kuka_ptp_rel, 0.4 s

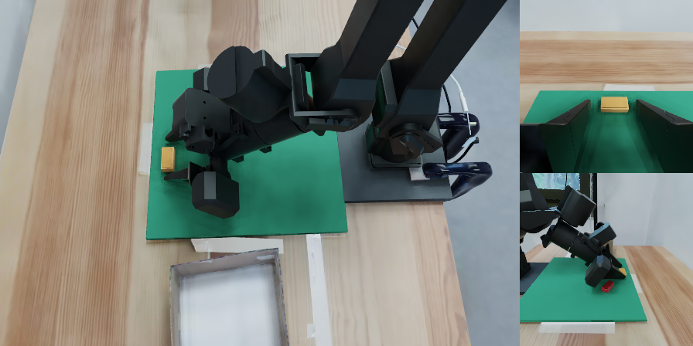R joints 1 85 3 47 0 0, 289 8 13, 83 2 -56, 3 -100 0, 54. Camera 178 279 574, 0 -40 -92, -100 2 -1

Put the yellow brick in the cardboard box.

PTP_REL {A1 -0.07, A2 -6.20, A3 4.25, A4 -14.26, A5 -0.12, A6 0.04}
GRIP(53.4)
